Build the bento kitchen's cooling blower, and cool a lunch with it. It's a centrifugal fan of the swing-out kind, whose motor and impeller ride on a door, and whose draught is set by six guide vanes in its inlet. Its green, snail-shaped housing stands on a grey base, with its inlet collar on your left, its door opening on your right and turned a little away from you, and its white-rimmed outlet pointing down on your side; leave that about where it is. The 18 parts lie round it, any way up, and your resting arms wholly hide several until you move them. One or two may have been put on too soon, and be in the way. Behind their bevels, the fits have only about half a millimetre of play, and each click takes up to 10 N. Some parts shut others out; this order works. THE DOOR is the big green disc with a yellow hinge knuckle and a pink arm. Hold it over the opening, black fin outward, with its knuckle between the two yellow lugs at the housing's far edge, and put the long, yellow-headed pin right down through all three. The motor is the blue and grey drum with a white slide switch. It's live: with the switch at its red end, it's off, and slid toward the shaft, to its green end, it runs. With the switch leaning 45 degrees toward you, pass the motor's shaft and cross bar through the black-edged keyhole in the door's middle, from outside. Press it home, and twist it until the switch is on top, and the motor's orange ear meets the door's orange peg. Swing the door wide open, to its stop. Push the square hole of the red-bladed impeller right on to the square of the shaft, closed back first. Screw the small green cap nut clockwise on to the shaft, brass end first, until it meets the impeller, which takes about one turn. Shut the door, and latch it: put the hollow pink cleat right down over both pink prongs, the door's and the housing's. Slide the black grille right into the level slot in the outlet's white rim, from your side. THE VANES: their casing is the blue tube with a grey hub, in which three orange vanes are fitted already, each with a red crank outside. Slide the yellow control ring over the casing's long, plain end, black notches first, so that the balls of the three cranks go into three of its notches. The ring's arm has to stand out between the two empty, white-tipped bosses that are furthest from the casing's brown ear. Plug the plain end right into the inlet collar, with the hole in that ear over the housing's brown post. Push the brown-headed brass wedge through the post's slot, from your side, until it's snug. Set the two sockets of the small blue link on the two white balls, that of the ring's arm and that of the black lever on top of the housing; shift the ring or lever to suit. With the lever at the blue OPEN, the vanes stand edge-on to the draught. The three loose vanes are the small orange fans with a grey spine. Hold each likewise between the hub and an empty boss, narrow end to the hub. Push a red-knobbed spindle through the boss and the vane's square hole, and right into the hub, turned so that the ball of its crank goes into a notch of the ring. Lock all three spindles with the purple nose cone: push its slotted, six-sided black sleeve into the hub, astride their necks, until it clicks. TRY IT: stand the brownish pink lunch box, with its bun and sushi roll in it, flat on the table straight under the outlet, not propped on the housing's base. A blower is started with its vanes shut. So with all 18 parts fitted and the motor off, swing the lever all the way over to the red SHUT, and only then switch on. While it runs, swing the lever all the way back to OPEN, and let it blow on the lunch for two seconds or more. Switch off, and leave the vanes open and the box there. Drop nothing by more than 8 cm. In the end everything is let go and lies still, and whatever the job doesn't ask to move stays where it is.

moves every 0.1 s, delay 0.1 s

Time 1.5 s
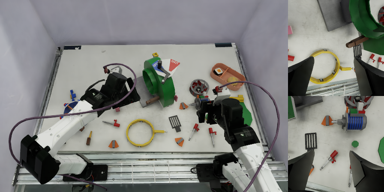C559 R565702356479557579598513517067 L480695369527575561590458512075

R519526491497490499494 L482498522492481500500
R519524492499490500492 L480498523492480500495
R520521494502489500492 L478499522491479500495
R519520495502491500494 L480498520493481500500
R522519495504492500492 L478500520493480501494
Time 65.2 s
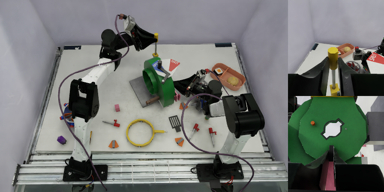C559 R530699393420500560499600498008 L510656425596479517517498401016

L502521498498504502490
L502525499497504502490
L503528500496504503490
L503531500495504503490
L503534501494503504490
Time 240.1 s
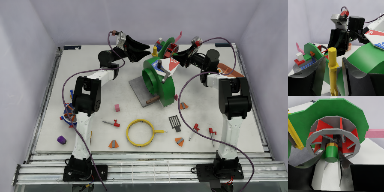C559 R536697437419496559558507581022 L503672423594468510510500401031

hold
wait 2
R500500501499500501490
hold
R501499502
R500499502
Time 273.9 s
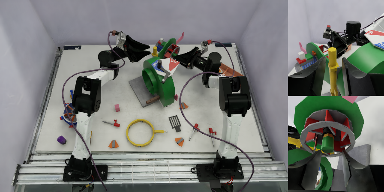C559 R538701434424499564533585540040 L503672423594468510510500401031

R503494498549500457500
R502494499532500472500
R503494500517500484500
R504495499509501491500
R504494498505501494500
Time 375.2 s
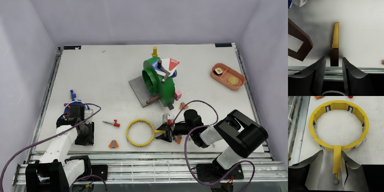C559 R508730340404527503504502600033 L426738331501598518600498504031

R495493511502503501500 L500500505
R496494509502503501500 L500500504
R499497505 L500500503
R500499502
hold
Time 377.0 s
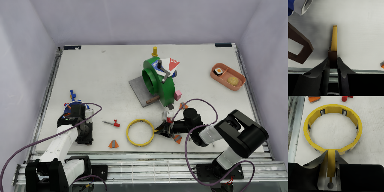C559 R507728342404526507508501600012 L427738332500598519600499505014

R499478500501499501490 L500476503501500500490
R499485501 L500477508
R499494500 L500482508504500500490
R500502499497499498490 L500488505
R500503498497499498490 L500491504
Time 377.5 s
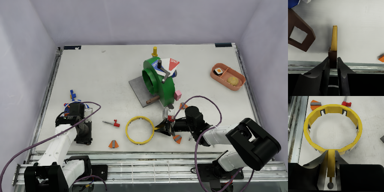C559 R507722342403524508508498600012 L427735331500598518600499505014

L500491505
L500491505
R499499500 L500492505
R499498500 L500494505
L500497502
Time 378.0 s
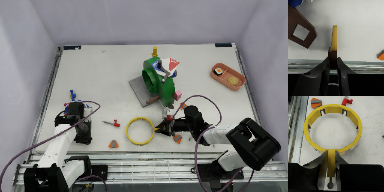C559 R507723342404526507508500600012 L427733332500598519600499504014

hold
hold
hold
hold
hold
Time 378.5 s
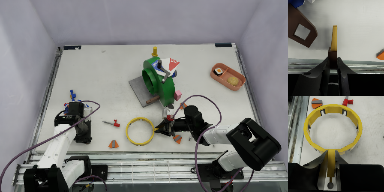C559 R507722342404526506507501600012 L427732332500598519600499505014

hold
R500494499496499497490
R501488497492499494490
R498474500489498493490
R496469502487497493490
R498483499486497492490
R502487497484498491490 L506498503499494500490
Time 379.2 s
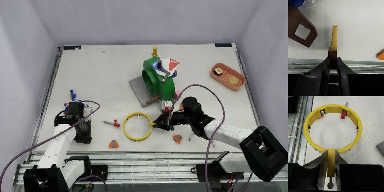C559 R504709345404527503504503600012 L427732332500598519600499505014

R506487495482499491490 L512496505498488499490
R506479497484500493490 L515495506497484499490
R508468498485501495490 L519495504495481499490
R510466495484501496490 L523497501494480499490
R512465492482502495490 L526496500494479499490
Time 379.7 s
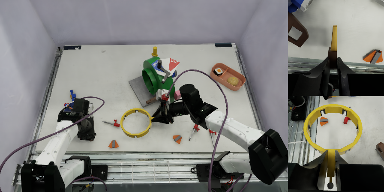C559 R503697346405532498503515599012 L432730335500598519599497516014

R511477492485502496490 L519497499495482499490
R513478489484502496490 L521495500496483499490
R515478487483502496490 L524494500496485500490
R517469487483503497490 L532493501495487500490
R514472489486503498490 L525495500495489500490
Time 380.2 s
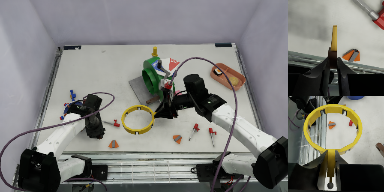C559 R506684345406533497506526596012 L443728337501599514595495531014

R516472484485503498490 L525496501496488501490
R518474482483504498490 L527496501496488502490
R520471481482505498490 L535494501496489502490
R517477484485504498490 L527496502497490502490
R517477481484504498490 L526498501497488503490
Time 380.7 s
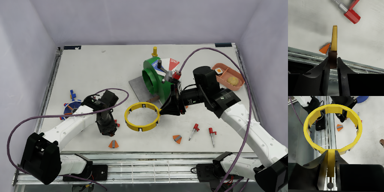C559 R512669341405532498510535593012 L457724339502599511592494538014

R519478479482505498490 L526500500498488505490
R522474477480507498490 L534500501498488506490
R518479480483506499490 L526501501499490505490
R519480478483506499490 L525504501500488505490
R519482477481507499490 L526506500501487506490
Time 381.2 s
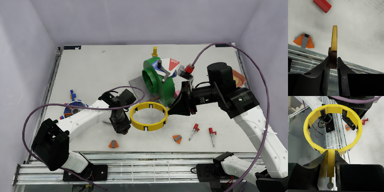C559 R518657335405532501516545588012 L472723340500600510588496547014

R522480477479510499490 L534507500502487507490
R517485481482508499490 L525507500502490506490
R515488482482508500490 L522511500503489506490
R514492486481509499490 L522515501504489506490
R515493489480511499490 L529518501505490506490
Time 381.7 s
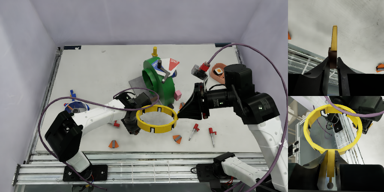C559 R525648327405531507524555580012 L485725340496599511583497556014

R516493494478514499490 L525525500504494505490
R515495500478516499490 L518528500504496504490
R514501512477519499490 L507528500503498503490
R513509521475520498490 L499527502502499503490
R513518533475521496490 L492523502502499504490
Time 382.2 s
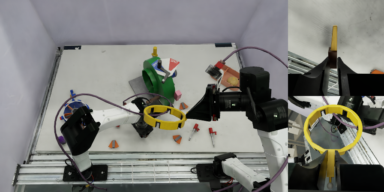C559 R531643326407532519536568564012 L495732339493599514580497559014

R513523542475521495490 L487521498500500506490
R510521537480516495490 L486517497500500506490
R511525538481515495490 L486515497500500506490
R512526538482515495490 L486515496499500506490
R513525536483515495490 L485515496499500506490
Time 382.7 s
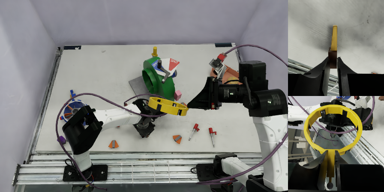C559 R535648337413541529549577540012 L496735340494599515580496560014

R515529538480516494490 L485514496499500507490
R517532538477516494490 L484514495499500507490
R515528532480513495490 L484513495499500507490
R517519523480514496490 L485512495499500506490
R518509515481514498490 L486511496499500506490
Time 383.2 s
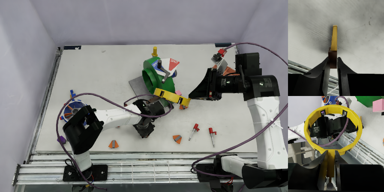C559 R539656350421551533558580516012 L495736340493599515580497560014

R515502507486512499490 L491507498500500504514
R510504504488508499490 L496503500500500502511
R505509501490504499490 L498500500500500501510
R503510501491503499490
R503509502492503499490
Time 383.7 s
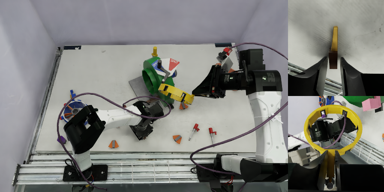C559 R542655352424555535560580504012 L492739339489598515580500560024

R503508502493503500490
R503507502494502500490 L498500498
R502505502496501500490 L497500498499500501500
R501504501 L497493496
L498488495499500502500
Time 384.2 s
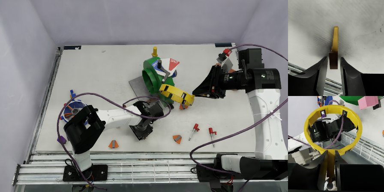C559 R543657353425557534560580498012 L492739339488598514580501560024

L498484494
L501484496
L505481500
L508480503502499497500
L510478503502500496500
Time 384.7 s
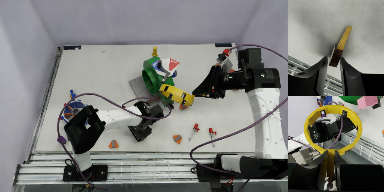C559 R543658353425558533560580498012 L490738336484598512580506560024

L511478503502500495500
L511477503503500495500
L511477503503500495500
L510479503503500495500
L509482503502500495500
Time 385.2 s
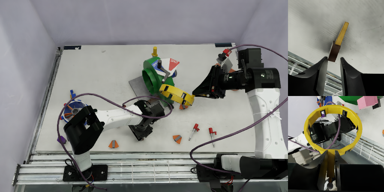C559 R543658353425558533560580498012 L491735337485598512580505560024

L507484503502500496500
L507485503502500496500
L507485503502500496500
L507486503502500496500
L505491502501500497500
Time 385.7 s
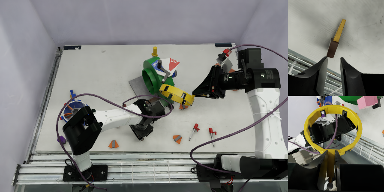C559 R543658353425558533560580498012 L492732337486598513580503560024

L502497500
hold
L500502499
L500502499
L500502499
L500502499
L500502499
L500502499
L500502499
L500502499
L500502499
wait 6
L487498501495507500500
L474495502490514500500
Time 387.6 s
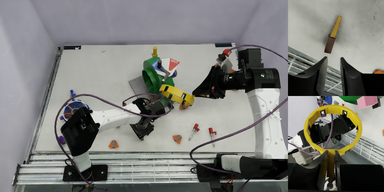C559 R543658353425558533560580497012 L493730337489598514580501560024

L461491500486517498500
L450488497484517497500
L449485491485517495500
L450485486486517494500
L451488483487517493500
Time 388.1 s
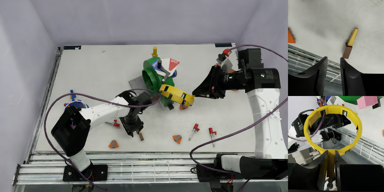C559 R543658353425558533560580498012 L480728339493600501588506548024

L450490482487517492500
L461492485490514494500
L462492485492515493500
L461494485493515493500
L458495484493515492500
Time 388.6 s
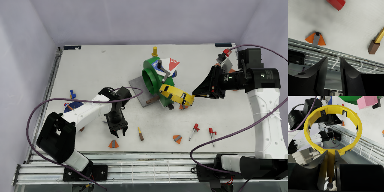C559 R543658353425558533560580498012 L465725336500600490594504535024

L453494487495515493500
L453494489497517493500
L459495489498517495500
L458494495499517497500
L458493499500518498500
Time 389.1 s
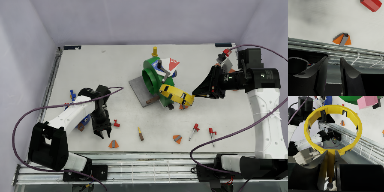C559 R543658353425558533560580498012 L448723334505599487597498523024

L458492503500517499500
L458488511502516501500
L461484519503516503500
L461480527504516504500
L470486521503512503500
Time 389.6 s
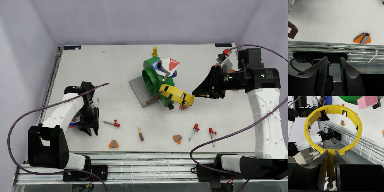C559 R543658353425558533560580498012 L435720338504599487600497509024

L474486522502511503500
L476484525502510503500
L475480535503510503500
L479484527503507503500
L484487526503506502500
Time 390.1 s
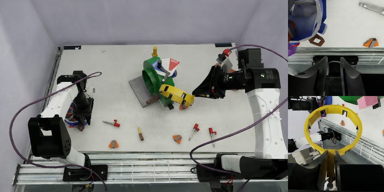C559 R543658353425558533560580498012 L426715350500600491600500499024

L489489525503506501500
L491489530504505500500
L491490530505504500500
L492492523504503500500
L493493516503502500500
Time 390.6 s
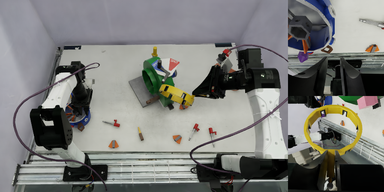C559 R543658353425558533560580498012 L424713360499600495600501493024

L495497512
L496501509
L497503508502501499500
L497504509
L497504511503501499500
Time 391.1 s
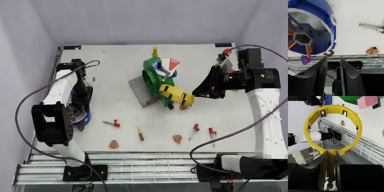C559 R543658353425558533560580498012 L424713363499600495600501492024

L498506512503501499500
L498506511503500499500
L498504510504500499500
L498501508504500499500
L498500507503500499500
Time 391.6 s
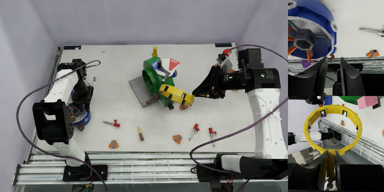C559 R543658353425558533560580498012 L424715365499600495600501492024

L498500505
L499500505
L499500504
L499499503
L499499502
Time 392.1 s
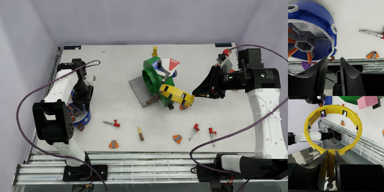C559 R543658353425558533560580498012 L424715366499600497600500491024

hold
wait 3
L500505503502500500500
L499511505
L499517504
L499521500
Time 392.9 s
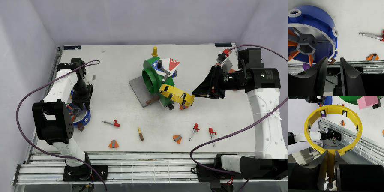C559 R543658353425558533560580498012 L423716368500600500600500491024

L500520496
L500518495
L500516496
L500516495
L500515494
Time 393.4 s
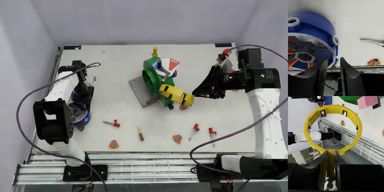C559 R543658353425558533560580498012 L423720369500600501600500491024

L500516492
L500516491496500500500
L500514491496500500500
L500510493497500500500
L500509492497500500500
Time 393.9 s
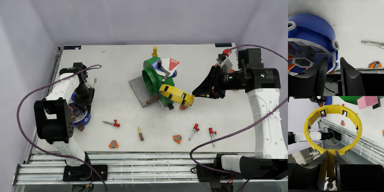C559 R543658353425558533560580498012 L423723368500600500600500491024

L500507492
L500507492497500500500
L500507492497500500500
L500506493
L500503496
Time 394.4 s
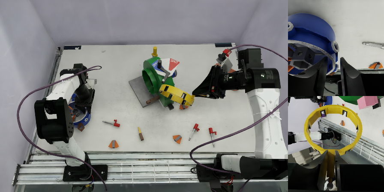C559 R543658353425558533560580498012 L423725367500600499600500491024

hold
hold
hold
L500500500500500500476
L500500500500500500476
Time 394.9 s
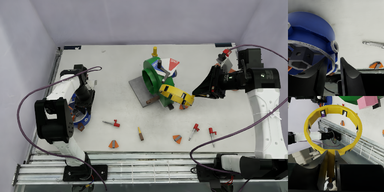C559 R543658353425558533560580498012 L423725367500600498600500491020

L500500500500500500485
L500500500500499500495
L500500500500499500495
L500500500500499500495
L500500499
L500500498499499500495
L500494497
L500489496
L500484498
L500479500
L500479500
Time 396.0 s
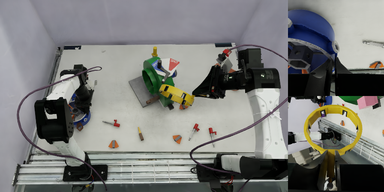C559 R543658353425558533560580498012 L423725366500600497600499491005

L499481502
L499486502
L499488501
L498488502
L498489503
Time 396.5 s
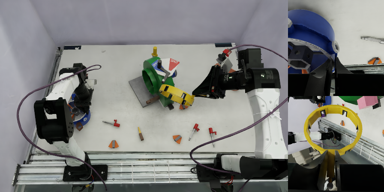C559 R543658353425558533560580498012 L424723366501600496600498491005

L498490503
L499494501
L499497499
L499498499
hold
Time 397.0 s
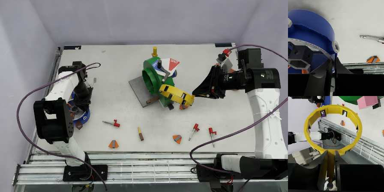C559 R543658353425558533560580498012 L424720366501600496600498492005

hold
L499499501
L499499501
L499499501
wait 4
L509494508509504502495
L518489514517507503495
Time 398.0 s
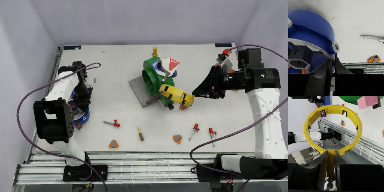C559 R543658353425558533560580498012 L423720366500600496600499492005

L528483516523511504495
L537482514525514503495
L540484511524514502495
L539487510524513501495
L539487509524512500495
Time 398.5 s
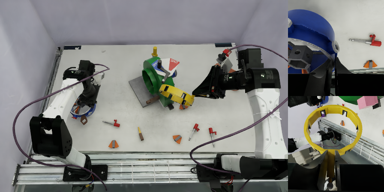C559 R543658353425557533560580498012 L434711369499597524597507478005

L539484509525511499495
R490496500494502500490 L540481509526511497495
R479493501488503501490 L540479509527511495495
R469484498486504500490 L538480507525510494495
R465476496486504499490 L536480507524509493495
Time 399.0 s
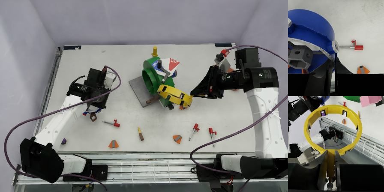C559 R540657352424558530559580494012 L448702367507587549593512465005

R470474496489506498490 L531483508521507494495
R471476503488512497490 L531482507521507492495
R470482511486517496490 L533480504521508491495
R475488516487518496490 L530482505519507492495
R474496524487519497490 L532478503520508490495
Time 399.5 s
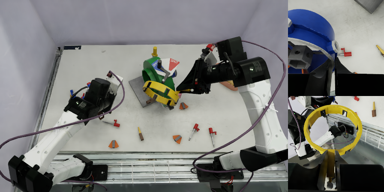C559 R526647351425561524559579484012 L458695363519573565590513458005

R474501530487521498490 L532476502520508488495
R476501531490519498490 L529479502518507489495
R470504532492518499490 L530477499518507488495
R468507532493518500490 L530475499518507487495
R467508530494518501490 L530476498518507487495
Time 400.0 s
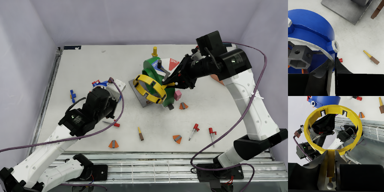C559 R515650358431568524557572462012 L465688359533559574587512452005

R463510523494516501490 L531471493519508483495
R461514517495514500490 L532466490520509481495
R471511513497511499490 L527471495517507484495
R477509504499508499490 L526468492517508482495
R482505499500505499490 L527466490517508480495
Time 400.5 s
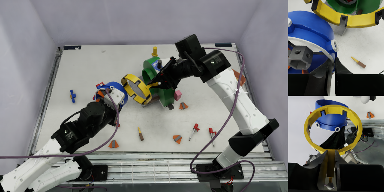C559 R502654360432570524553569450012 L470681351546542578584508446005

R487507498501504498490 L531464491516510480495
R490503500502503498490 L534458488516512477495
R493500501502502500490 L530456489516511476495
R496499502502503499490 L527462489515510478495
R497499503502503499490 L523473491511508483496
